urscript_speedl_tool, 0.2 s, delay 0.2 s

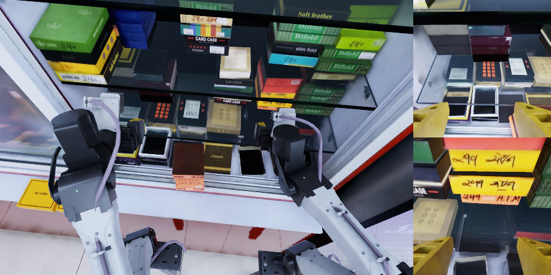R 210 596 428, 8 35 93, 100 -3 -7, 61. L -202 484 358, 7 43 90, 100 0 -7, 60. Camera 871, 1 84 54, 100 -1 0

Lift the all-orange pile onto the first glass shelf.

speedl(in_tool([-0.043, -0.042, -0.130, 0.16, 0.06, -0.37]), a=5) # right
rq_move(93) # right
speedl(in_tool([0.000, 0.000, 0.000, 0.00, 0.00, 0.00]), a=5) # left
rq_move(93) # left
